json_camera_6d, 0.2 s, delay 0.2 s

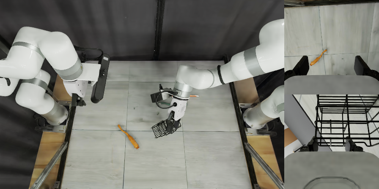R 142 159 859, -18 93 32, 56 -17 81, 58. L -228 -4 727, -2 43 90, 7 -90 43, 89. Camera 981, 0 -43 -90
{"right": {"position": [0.142, 0.159, 0.859], "rotation": [-0.810, -0.323, 0.489, 0.558, -0.171, 0.812], "gripper": 0.058}, "left": {"position": [-0.228, -0.004, 0.727], "rotation": [-0.997, -0.076, 0.009, 0.072, -0.899, 0.431], "gripper": 0.089}}

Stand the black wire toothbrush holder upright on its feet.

{"right": {"position": [0.117, 0.214, 0.822], "rotation": [-0.183, -0.320, 0.930, 0.963, 0.131, 0.234], "gripper": 0.016}, "left": {"position": [-0.228, -0.004, 0.727], "rotation": [-0.997, -0.076, 0.009, 0.072, -0.899, 0.431], "gripper": 0.089}}
